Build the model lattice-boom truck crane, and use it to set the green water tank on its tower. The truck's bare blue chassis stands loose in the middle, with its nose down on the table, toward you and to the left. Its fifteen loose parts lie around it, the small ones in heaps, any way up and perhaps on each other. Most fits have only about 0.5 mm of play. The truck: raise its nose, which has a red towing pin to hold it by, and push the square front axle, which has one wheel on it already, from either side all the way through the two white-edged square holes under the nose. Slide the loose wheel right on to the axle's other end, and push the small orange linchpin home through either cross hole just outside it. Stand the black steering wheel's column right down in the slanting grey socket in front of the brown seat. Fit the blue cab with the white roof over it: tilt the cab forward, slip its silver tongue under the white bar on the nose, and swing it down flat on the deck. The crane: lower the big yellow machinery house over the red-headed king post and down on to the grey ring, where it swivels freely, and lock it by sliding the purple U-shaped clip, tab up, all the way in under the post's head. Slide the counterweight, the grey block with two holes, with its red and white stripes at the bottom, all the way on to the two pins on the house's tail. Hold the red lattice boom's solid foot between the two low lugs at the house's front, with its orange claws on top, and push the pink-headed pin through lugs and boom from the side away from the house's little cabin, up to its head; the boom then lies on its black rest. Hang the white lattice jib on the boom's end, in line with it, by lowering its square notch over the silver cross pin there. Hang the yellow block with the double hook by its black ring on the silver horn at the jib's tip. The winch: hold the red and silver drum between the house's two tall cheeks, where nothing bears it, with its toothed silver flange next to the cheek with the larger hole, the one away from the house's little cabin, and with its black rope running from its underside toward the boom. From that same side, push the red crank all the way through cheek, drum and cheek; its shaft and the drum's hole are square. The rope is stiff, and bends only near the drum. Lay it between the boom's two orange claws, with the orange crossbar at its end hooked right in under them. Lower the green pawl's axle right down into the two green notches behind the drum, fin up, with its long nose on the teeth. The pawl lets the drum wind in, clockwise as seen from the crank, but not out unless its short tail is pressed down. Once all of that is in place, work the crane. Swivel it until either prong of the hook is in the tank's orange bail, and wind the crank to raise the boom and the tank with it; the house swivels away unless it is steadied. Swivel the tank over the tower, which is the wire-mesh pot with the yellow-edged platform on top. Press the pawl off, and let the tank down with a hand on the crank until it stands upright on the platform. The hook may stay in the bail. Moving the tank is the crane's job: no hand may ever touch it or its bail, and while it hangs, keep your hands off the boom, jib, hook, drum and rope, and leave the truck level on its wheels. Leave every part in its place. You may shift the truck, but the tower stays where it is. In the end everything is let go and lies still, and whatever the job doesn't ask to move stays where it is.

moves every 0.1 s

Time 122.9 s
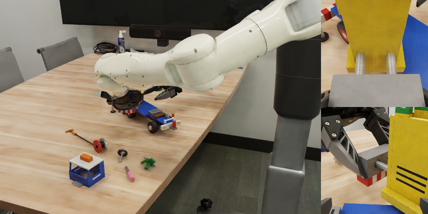C523 R490608537425526440437499578069e602549598 L469612524510570571599500486062e523546432

hold
hold
L500500504
L501500508
L501500506
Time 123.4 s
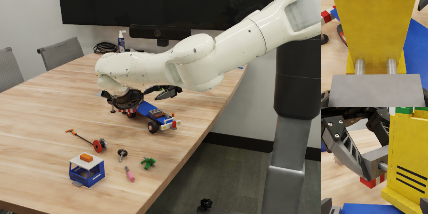C523 R490608537425526440437499578069e602549598 L469612526510570570599500486062e523547433

L501500505
L501500506
L501500507
L500500506
